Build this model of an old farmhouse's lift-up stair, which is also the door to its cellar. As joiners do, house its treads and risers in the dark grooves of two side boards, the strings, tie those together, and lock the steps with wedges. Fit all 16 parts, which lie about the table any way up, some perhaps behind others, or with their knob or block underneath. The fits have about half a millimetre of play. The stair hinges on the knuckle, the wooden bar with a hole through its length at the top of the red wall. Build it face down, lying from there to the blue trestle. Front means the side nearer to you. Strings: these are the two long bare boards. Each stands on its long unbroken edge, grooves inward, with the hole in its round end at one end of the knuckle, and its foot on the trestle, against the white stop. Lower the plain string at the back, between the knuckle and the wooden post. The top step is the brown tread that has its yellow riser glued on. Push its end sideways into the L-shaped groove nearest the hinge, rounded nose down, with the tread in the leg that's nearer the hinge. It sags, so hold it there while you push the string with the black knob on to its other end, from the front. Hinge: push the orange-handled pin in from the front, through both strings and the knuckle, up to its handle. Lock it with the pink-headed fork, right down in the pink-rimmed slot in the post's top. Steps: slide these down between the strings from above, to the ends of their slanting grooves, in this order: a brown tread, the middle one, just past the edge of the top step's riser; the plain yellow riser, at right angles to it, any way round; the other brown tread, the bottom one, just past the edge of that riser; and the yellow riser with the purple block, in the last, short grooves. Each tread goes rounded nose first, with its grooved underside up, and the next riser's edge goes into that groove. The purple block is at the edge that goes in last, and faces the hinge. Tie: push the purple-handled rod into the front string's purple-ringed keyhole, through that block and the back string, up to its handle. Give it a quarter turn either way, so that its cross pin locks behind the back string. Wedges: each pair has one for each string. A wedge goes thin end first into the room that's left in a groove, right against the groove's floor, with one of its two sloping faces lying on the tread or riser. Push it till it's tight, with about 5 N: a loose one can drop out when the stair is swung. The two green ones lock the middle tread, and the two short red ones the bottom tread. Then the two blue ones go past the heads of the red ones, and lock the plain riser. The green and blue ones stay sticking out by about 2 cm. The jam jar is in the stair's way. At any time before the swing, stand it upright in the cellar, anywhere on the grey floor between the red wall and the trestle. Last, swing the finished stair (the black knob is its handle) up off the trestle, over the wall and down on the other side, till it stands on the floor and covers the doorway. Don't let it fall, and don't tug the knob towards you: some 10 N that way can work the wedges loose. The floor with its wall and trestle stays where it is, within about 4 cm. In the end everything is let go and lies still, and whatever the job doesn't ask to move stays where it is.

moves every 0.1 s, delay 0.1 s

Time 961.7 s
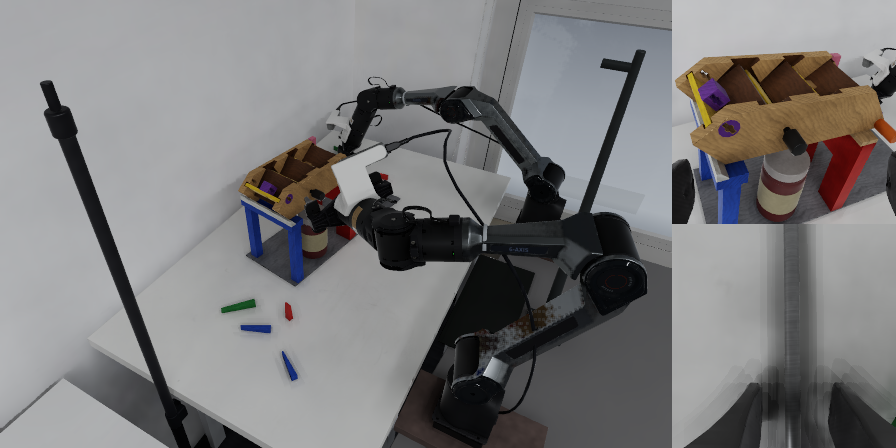C539 R505697558466594507523501597030 L501627418461527588587480545088

R496499500 L500504503500502497500
R496498500 L500503502
R496498500 L500503502
R497499500 L500503502
R497499500 L500503502
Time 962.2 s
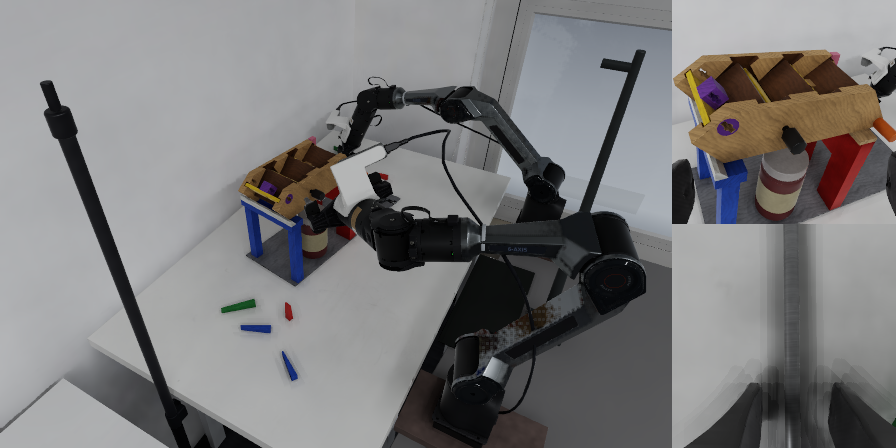C539 R505697558466594507523501597030 L501627418462527588587480544088

R497499500 L500503502
R497499500 L500503502
R497499500 L500503503
R498499500 L500502502
R498499499
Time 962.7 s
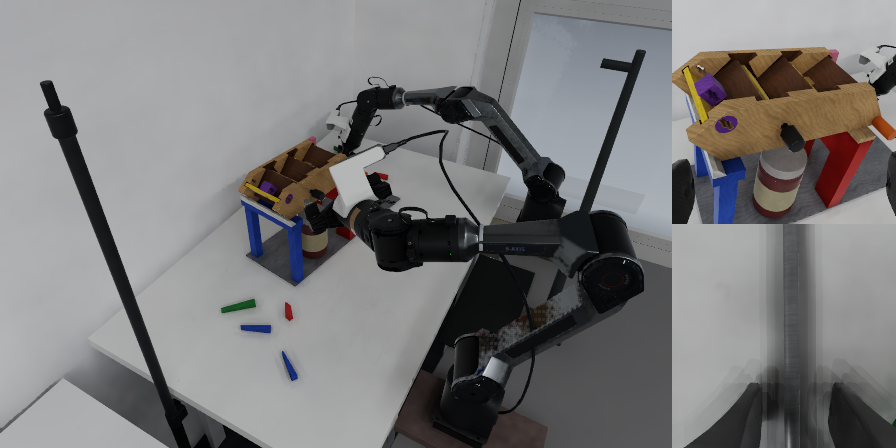C539 R505697558466594507523501597030 L501628418463528589587478544088

R498499499
R498499499
R498499499
R498499499
R498499499
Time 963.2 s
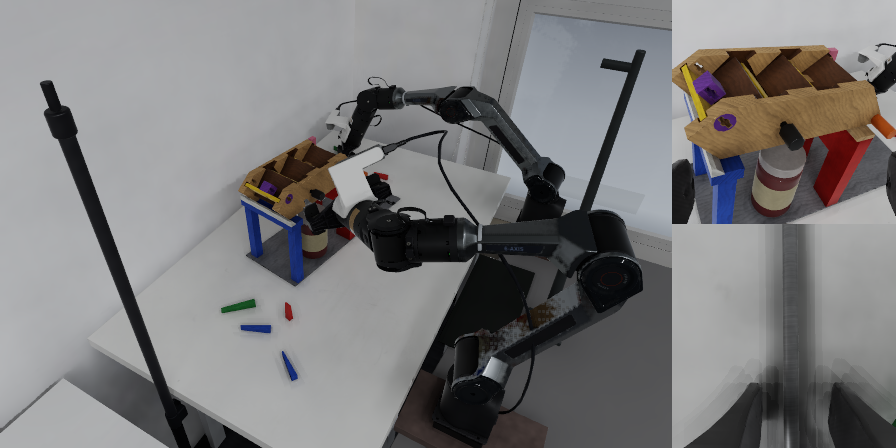C539 R504697558465594507523501597030 L501628418463528589587478543088

R498499499
R498499499
R498499499
hold
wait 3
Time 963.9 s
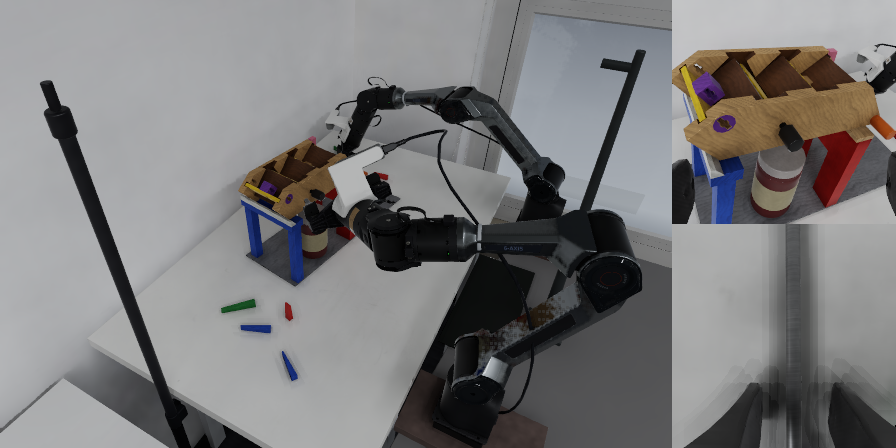C539 R504697558465593507523501597030 L501628418463528589588478543088

hold
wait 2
R501500500500500500471
R501500500500500500471
R501500500500500500485
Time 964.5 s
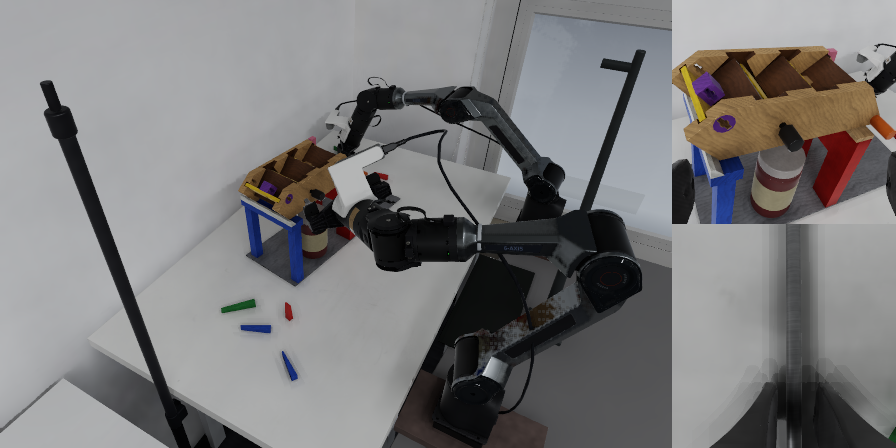C539 R504697558464593507523501597011 L501628418463528589588478543088

R501500500500500500495
R501500500500500500495
R501500500500500500495
R501492500
R501485500
R501478499
R501472500
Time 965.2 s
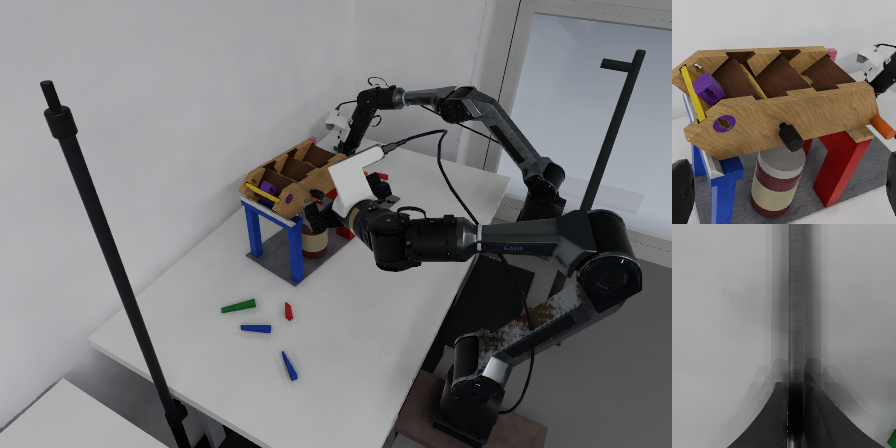C539 R504696557465593506522501598006 L501628418463528589588478543088

R501475501
R501482501
R501489502
R501491502
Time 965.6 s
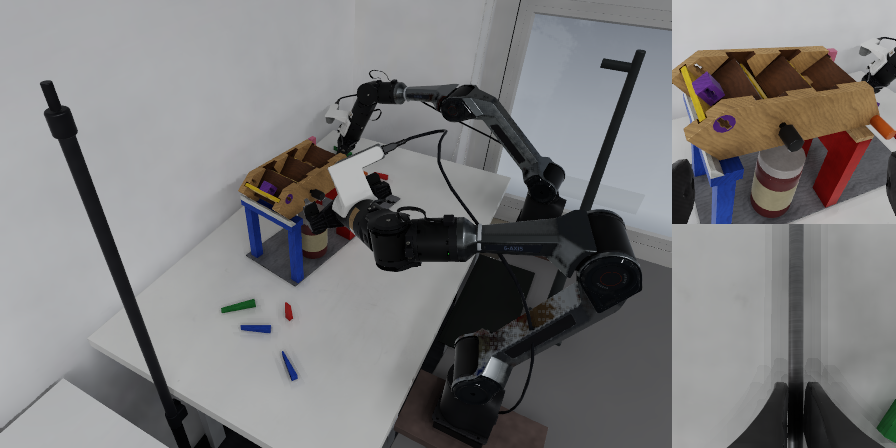C539 R504691557464593506522502598006 L501628418463528589588478543088

R501492502
R501492502
R501492502
R501492502
R501493502
R501492502
R501492502
R501492502
R501492502
R501493502
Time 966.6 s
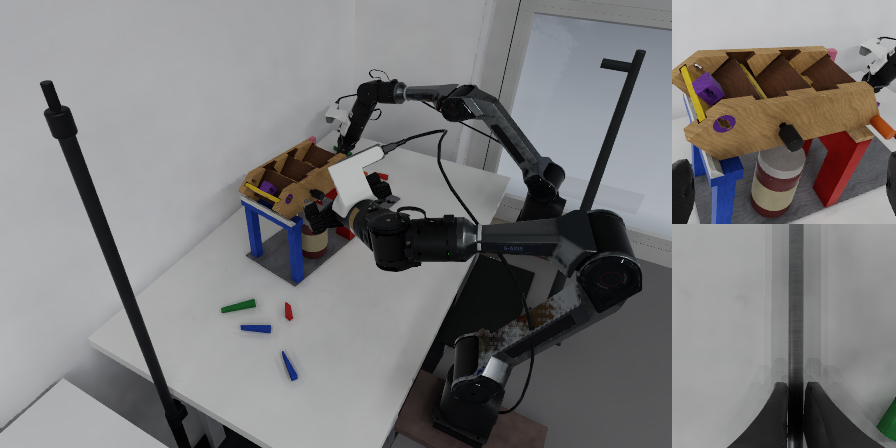C539 R504691557464593506522502598006 L501628418463528589588478543088

R501493502
R501495502
R501496502
R501496502
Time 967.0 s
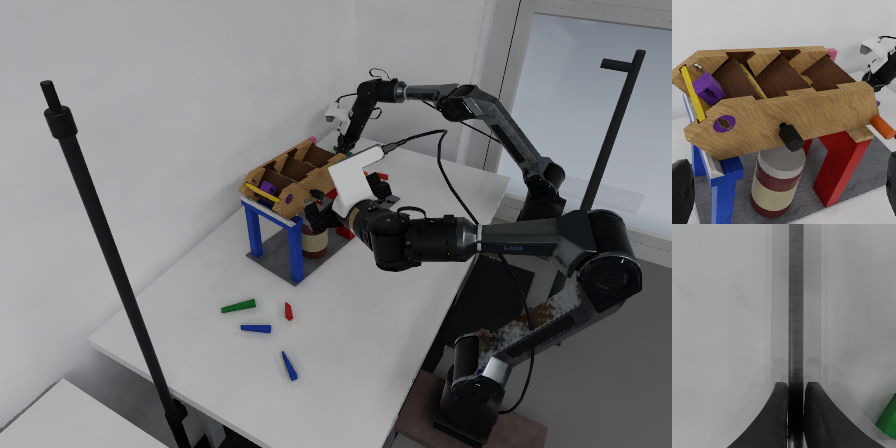C539 R504690557464593506522502597006 L501628418463528589588478543088

R501496502
R501496502
R501496502
R501497502
R500497502
R501498502
R501498502
